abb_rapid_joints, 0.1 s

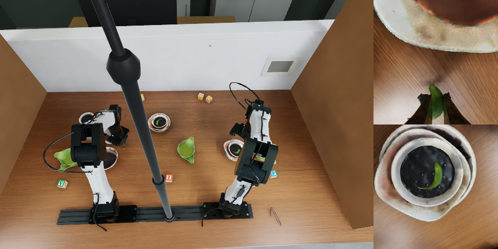R joints -20 96 77 -70 0 19, 281 -352 144, 0 0 -100, -63 -77 0, 100. L joints 1 114 75 -50 0 -60, 356 259 30, 0 0 -100, 88 -47 0, 10. Camera -175 -49 995, 55 -4 -83, -4 -100 2
T_ROB_R: MoveAbsJ [-20.1,96.4,76.8,-70.3,0.0,18.7], vmax, fine, tool0;
T_ROB_R: g_MoveTo 99.9;
T_ROB_L: MoveAbsJ [1.5,114.4,74.9,-50.3,0.4,-59.6], vmax, fine, tool0;
T_ROB_L: g_MoveTo 10.2;

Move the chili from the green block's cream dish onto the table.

T_ROB_R: g_MoveTo 100.5;
T_ROB_L: MoveAbsJ [1.2,114.4,74.5,-49.3,-0.1,-59.0], vmax, fine, tool0;
T_ROB_L: g_MoveTo 0.0;
